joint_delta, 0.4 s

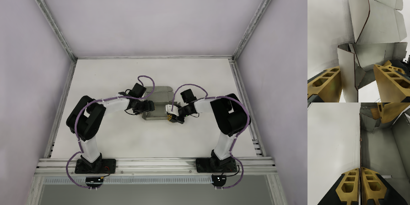R joints 22 105 46 -12 -41 -62, 264 -79 16, -3 70 -72, 100 2 -2, 1. L joints -34 105 59 -20 14 -41, 309 47 41, 20 -42 -88, 1 -90 43, 59. Camera -157 11 955, 49 0 -87, -1 -100 0

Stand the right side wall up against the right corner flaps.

R500500500500500500499 L449551593354376483491
